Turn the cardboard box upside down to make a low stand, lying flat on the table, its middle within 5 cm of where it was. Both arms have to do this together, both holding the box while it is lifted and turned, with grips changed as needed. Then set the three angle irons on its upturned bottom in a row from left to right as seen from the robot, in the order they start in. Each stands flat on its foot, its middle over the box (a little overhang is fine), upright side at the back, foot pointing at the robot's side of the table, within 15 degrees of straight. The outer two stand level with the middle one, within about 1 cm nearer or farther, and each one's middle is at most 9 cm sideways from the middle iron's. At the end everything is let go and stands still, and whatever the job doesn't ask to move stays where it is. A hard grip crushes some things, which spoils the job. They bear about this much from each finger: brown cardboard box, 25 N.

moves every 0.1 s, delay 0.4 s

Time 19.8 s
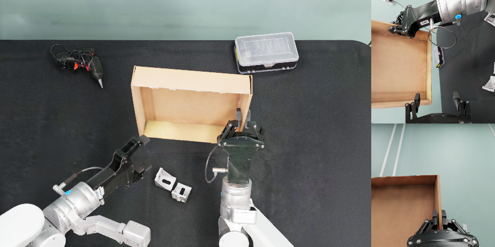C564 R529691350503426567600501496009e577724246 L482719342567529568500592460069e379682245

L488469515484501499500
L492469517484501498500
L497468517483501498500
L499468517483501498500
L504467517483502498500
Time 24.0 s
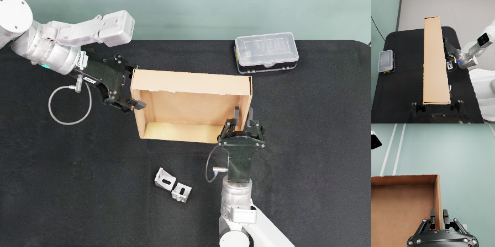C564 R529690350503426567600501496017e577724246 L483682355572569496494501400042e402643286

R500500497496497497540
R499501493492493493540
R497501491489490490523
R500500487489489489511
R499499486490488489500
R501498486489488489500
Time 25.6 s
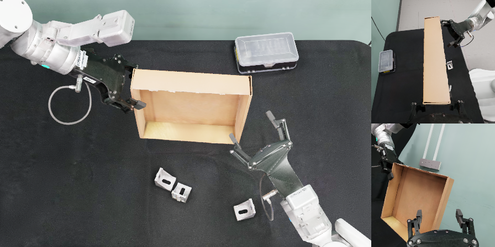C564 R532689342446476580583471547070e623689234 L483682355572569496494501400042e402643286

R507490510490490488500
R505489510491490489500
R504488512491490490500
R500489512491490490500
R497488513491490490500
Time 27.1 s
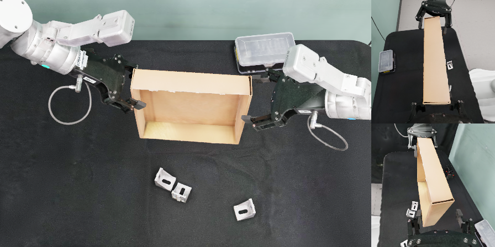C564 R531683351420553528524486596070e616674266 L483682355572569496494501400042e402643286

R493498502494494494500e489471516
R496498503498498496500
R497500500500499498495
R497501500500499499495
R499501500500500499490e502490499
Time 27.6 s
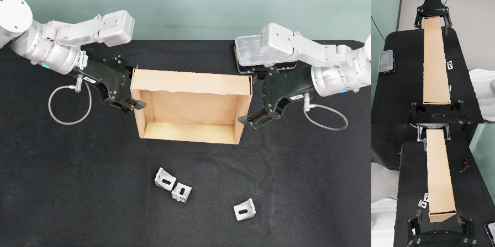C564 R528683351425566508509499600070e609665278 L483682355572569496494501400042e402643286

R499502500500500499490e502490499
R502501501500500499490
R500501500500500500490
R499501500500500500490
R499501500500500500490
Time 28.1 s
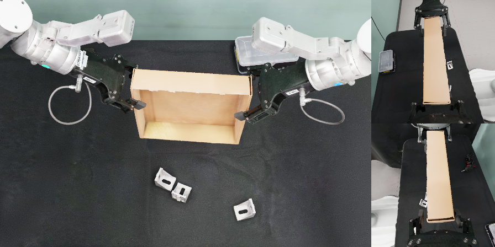C564 R527682352426568506507500600061e608660280 L483682355572569496494501400042e402643286

R500500500500500500490
R500500500500500500490
R501500500500500500490
R501500500500500500490
R500500500500500500495
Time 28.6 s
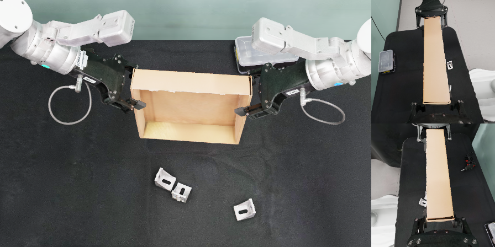C564 R527683352427568506507500600044e608660279 L483682355572569496494501400042e402643286

R500500500500500500495
R500500500500500500495
R500500500500500500505
hold
hold
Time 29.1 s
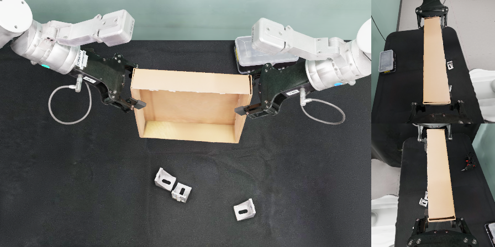C564 R527683352427568505507500600041e608660279 L483682355572569497494502400042e402643285

R500505502503500500500 L500505500503500500500
R499510503506500500500 L499510502506500500500
R498520504512500499500 L497520503511501499500
R497527506516500499500e514508485 L497527504516500499500
R496532505517499499500e514510484 L496532503517500499500
R497534505517499499500 L496533503517500499500e482512484
R496537504516499499500 L496535503516500500500e485513485
R496538504516500499500 L495536503517500500500
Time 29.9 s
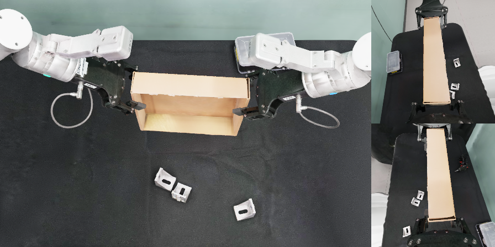C564 R526688354427567515507485599041e611663276 L482688358573568506494516401042e398646283

R496538504517500499500 L495537504517500499500
R496539503516499499500 L495537503516500499500
R497539504516499499500 L496538504516500500500
R497540504516499499500 L496538505516499500500
R498527500508499499500 L497526501509499500500
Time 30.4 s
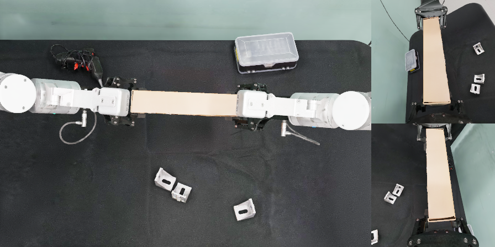C564 R524704359429559538506452588041e616669269 L481704361574560529495548413042e389654275

R497527501508499499500 L496526502508500499500
R496531508515500500500 L495529509515500499500
R498530502508500499500 L496528503509499500500
R498529502508500499500 L496527503509499500500
R497531509514500499500 L496529509515499500500
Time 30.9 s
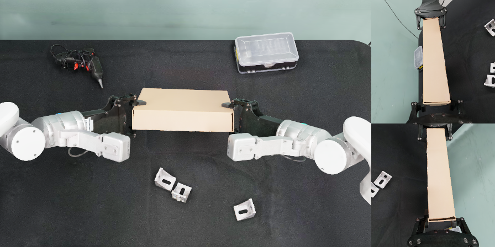C564 R523719362429548552504430571041e617676265 L479719364575549544496570429042e387662272

R498531503508500499500 L497529504508499500500
R499530504508500499500 L497528505509500500500e508522502
R498530508512500499500 L496528509513500499500e512526504
R498533505509500499500 L496531505509499499500
R499527504506500499500 L497525504507499500500
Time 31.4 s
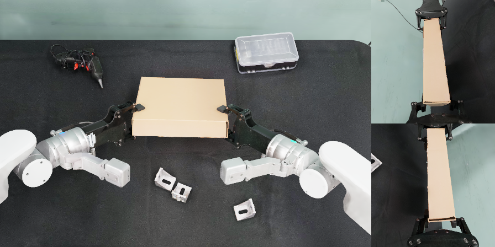C564 R522732366430535562503415552041e614683265 L478732368575536555497585447042e389670272

R500524503504500499500 L498521504505499500500
R500522502503500499500e490515499 L498519503504499500500
R500518501503501499500e491513499 L498515503503499500500
R500515501502501500500 L498512503503500500500
R500512501 L498509503
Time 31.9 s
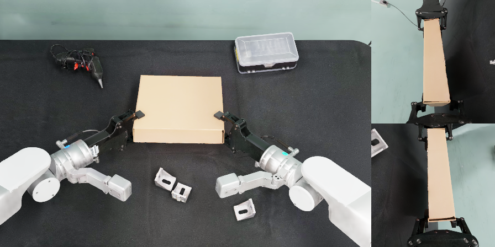C564 R521743370430525567502407537041e608690267 L477744371576525560498593463042e395679274

R501511501501500500500 L499508502502499500500
R501510501 L499507501
R500511500 L499508501
R500510500 L498507501
R501507500 L499505501
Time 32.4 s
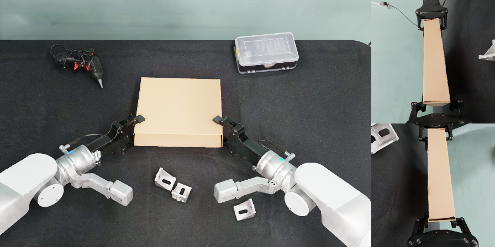C564 R520750370430521568502405532041e604695268 L477750372576522561498595468042e399684276

R501505500 L499502501
R501503500
R500503499
R500503499
R500503499
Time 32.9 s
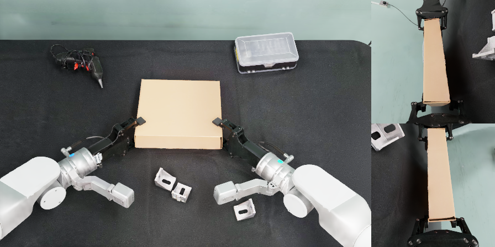C564 R520753371430521568502405531041e603696269 L477753372576522562499595469042e401686276

R501502500
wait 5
R500503500500500496530 L500501500500500503529
R500504499499499494530 L500502500499501505529
R494499498498497491521 L503506497497503511520
R492500499497497486505 L504509497496503515500
R491499499497496485500 L506506497496503516500
R491499499496496485500 L506507496495504517500
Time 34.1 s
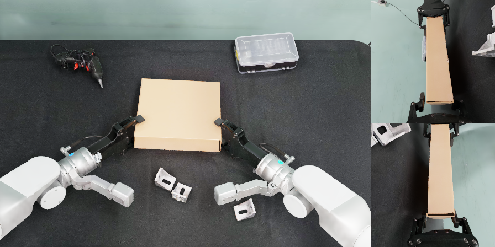C564 R521756371431525568498406533057e603696269 L476754373575523562496595469058e401685277

R492499500497496485500 L505506496496504516500
R491498499497495486500 L504506497496503515500
R497497499498497491500 L500505497497503510500
R503495500500498496500 L495502498499503506500
R509497499 L488503497499501503500
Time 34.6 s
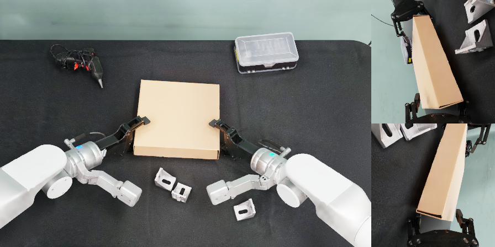C564 R521760370439550562471413541070e604691272 L477758372567548557468588463069e399679279

R512496499 L484502497
R510487498 L486493496
R507478497 L489484495
R505465496 L491471494
R505456495 L492463493
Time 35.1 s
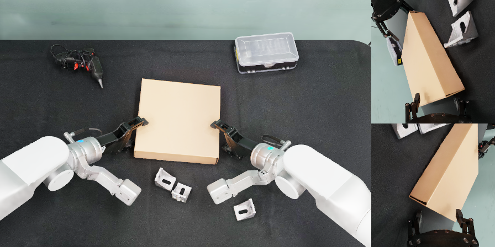C564 R524761369444559558459420543070e605687274 L473760372561558554456582462069e398674280

R503461497 L494468495
R500472499 L497478496
R498485499 L500490496
R496491500 L502496497e498503496
R495494500 L502500497e499505498
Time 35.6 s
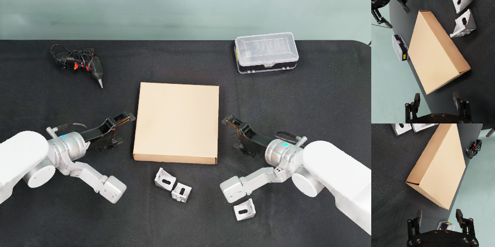C564 R530749367444560557459420543070e611682270 L467748370561558554456581462069e392669275

R495494500 L502502497
R495494500 L502502497
R495494500 L502502497
R497496500 L502502497
R498498500 L501501498
